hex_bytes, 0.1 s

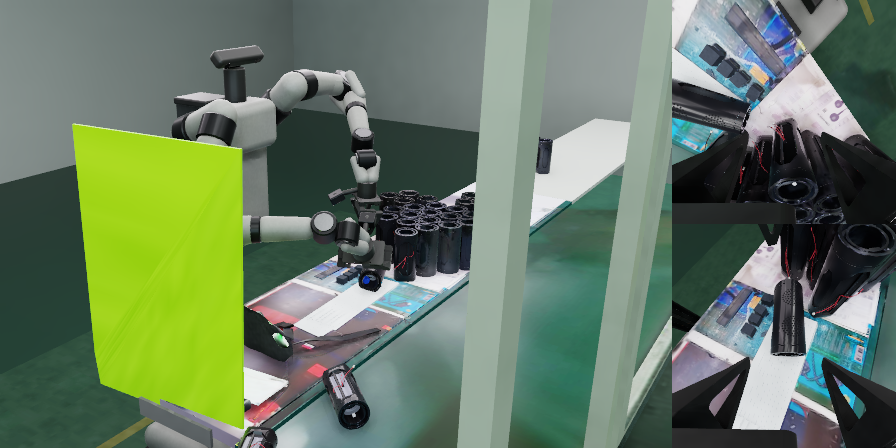R 81 736 1701, 14 71 69, 98 -1 -19, 89. L 86 705 1926, -2 100 4, -18 -4 98, 89. Camera 828, 0 34 94, 100 0 0

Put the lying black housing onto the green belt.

7FB80683C80080080001C800800800800800800021
